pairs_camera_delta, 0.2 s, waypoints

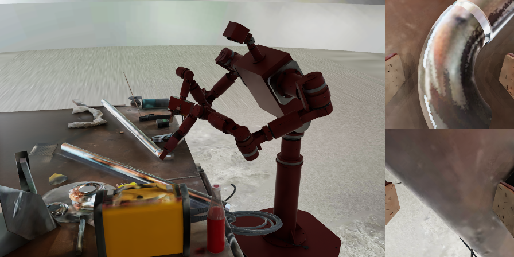R -90 -32 2332, -24 94 26, -84 -33 43, 74. L -131 121 1956, -54 71 45, 32 -33 89, 74. Camera 812, 0 -94 -34

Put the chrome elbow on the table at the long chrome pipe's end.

R: position x=+0 y=+0 z=+0 | L: position x=+8 y=-24 z=-13 rotation rx=+0.0 ry=-0.1 rz=+0.1
